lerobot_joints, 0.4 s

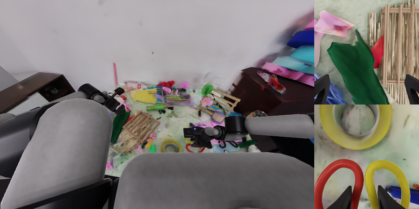R joints -56 71 -96 -127 15 29 -22, 288 -136 125, 4 34 -94, 100 -5 2, 30. L joints -14 74 -18 -117 43 50 -24, 505 311 176, 39 -24 -89, -60 -80 -5, 89. Torso joints 670. Base. Camera 64 60 663, 69 0 -72, 0 -100 0
{"right_j1.pos": -56.3, "right_j2.pos": 70.8, "right_j3.pos": -95.9, "right_j4.pos": -126.8, "right_j5.pos": 15.4, "right_j6.pos": 29.2, "right_j7.pos": -21.7, "right_grip.pos": 33, "left_j1.pos": -14.4, "left_j2.pos": 73.6, "left_j3.pos": -18.1, "left_j4.pos": -117.5, "left_j5.pos": 42.7, "left_j6.pos": 49.7, "left_j7.pos": -23.5, "left_grip.pos": 99, "t1.pos": 669.9, "forward.pos": 0.0, "left.pos": 0.0, "turn_left.pos": 0.0}

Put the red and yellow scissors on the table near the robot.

{"right_j1.pos": -48.2, "right_j2.pos": 69.4, "right_j3.pos": -96.0, "right_j4.pos": -122.7, "right_j5.pos": 18.0, "right_j6.pos": 29.4, "right_j7.pos": -12.8, "right_grip.pos": 0, "left_j1.pos": -14.4, "left_j2.pos": 73.6, "left_j3.pos": -18.1, "left_j4.pos": -117.5, "left_j5.pos": 42.7, "left_j6.pos": 49.7, "left_j7.pos": -23.5, "left_grip.pos": 100, "t1.pos": 669.9, "forward.pos": -0.2, "left.pos": 0.0, "turn_left.pos": 0.0}
